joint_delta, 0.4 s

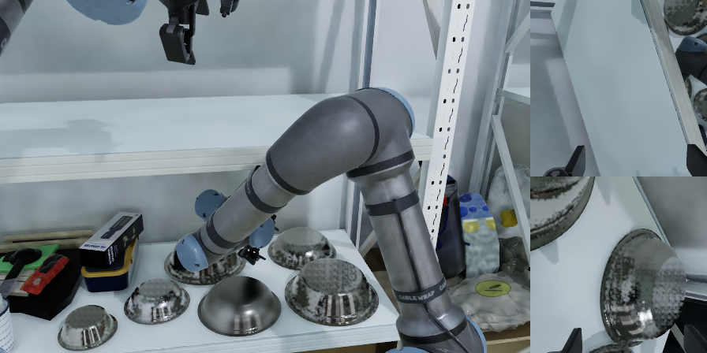R joints -50 -115 -111 -41 42 -4, 645 -145 98, 49 -55 -67, 46 -50 74, 87. L joints -115 -58 -81 -82 101 91, 267 33 695, 75 -15 -64, -58 29 -76, 87. Camera -465 38 753, 92 -14 -37, -15 -99 0

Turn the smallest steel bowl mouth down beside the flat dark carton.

R458509475537500473501 L500500500500500500501
